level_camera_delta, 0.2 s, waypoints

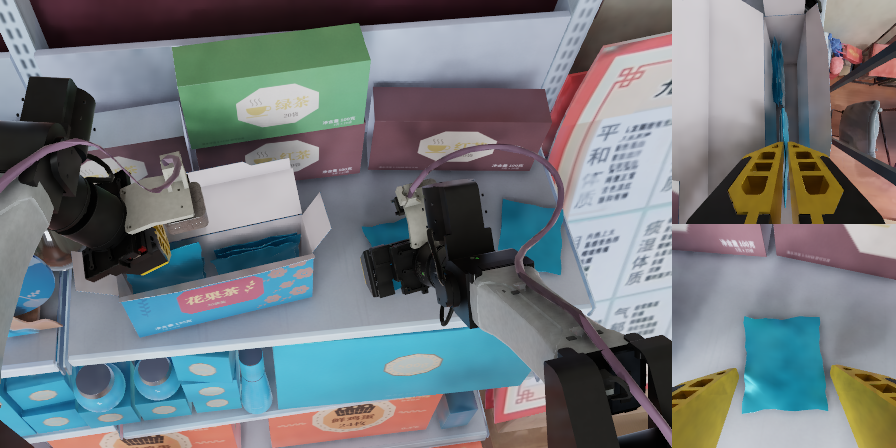R 135 837 447, -18 81 56, 95 0 31, 94. L -166 706 378, 44 88 14, 27 2 -96, 4. Camera 856, 3 86 51, 100 -4 0

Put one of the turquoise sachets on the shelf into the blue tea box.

R497507501502499500501 L499518505497500497496
